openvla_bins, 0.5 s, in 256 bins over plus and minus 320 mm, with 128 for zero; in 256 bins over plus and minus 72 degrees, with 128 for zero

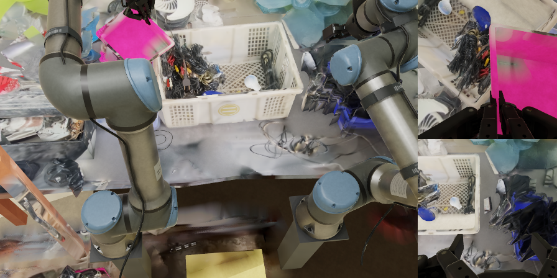R 383 -289 1084, -5 4 100, 99 -9 6, 88. L -204 -401 1270, 23 47 85, -67 71 -21, 4. Camera 1211, 0 -53 -85

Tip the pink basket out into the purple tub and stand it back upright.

128 128 128 128 128 128 255 190 183 111 113 153 202 0
